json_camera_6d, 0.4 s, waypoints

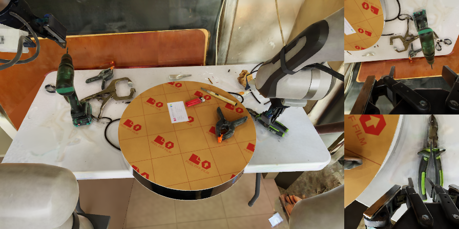R 367 30 831, 1 67 74, 78 -47 41, 30. L -315 -177 559, 6 21 98, -100 -5 7, 88. Camera 694, -1 -66 -75
{"right": {"position": [0.367, 0.030, 0.831], "rotation": [-0.624, -0.577, 0.527, 0.781, -0.468, 0.412], "gripper": 0.030}, "left": {"position": [-0.315, -0.177, 0.559], "rotation": [-0.060, 0.977, -0.202, -0.997, -0.047, 0.067], "gripper": 0.088}}

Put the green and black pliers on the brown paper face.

{"right": {"position": [0.377, 0.031, 0.831], "rotation": [-0.608, -0.586, 0.535, 0.794, -0.456, 0.402], "gripper": 0.030}, "left": {"position": [-0.315, -0.177, 0.559], "rotation": [-0.060, 0.977, -0.203, -0.997, -0.047, 0.067], "gripper": 0.088}}
